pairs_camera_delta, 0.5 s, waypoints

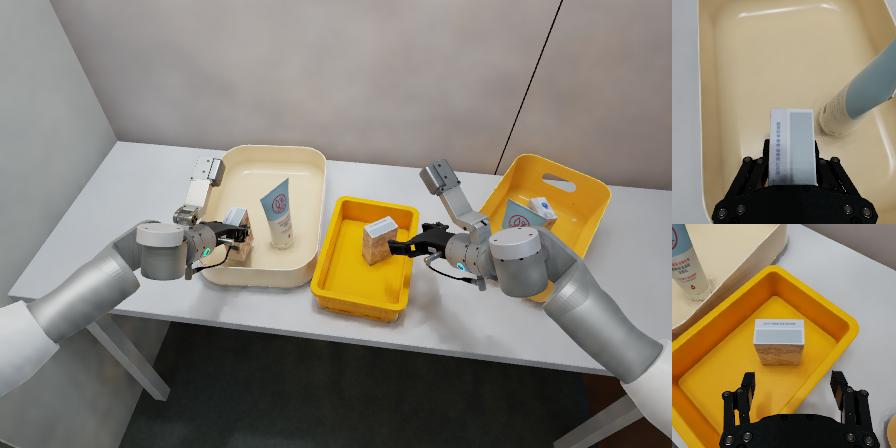R 137 23 797, -39 -11 92, 87 -38 32, 71. L -201 6 855, 17 -14 98, 97 17 -15, 29. Camera 762, 0 -64 -76

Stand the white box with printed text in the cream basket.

R: position x=-12 y=+5 z=+7 rotation rx=-0.4 ry=+0.7 rz=+0.8 grip=+1 | L: position x=+0 y=+12 z=+16 rotation rx=+0.1 ry=+0.1 rz=+0.1 grip=-8
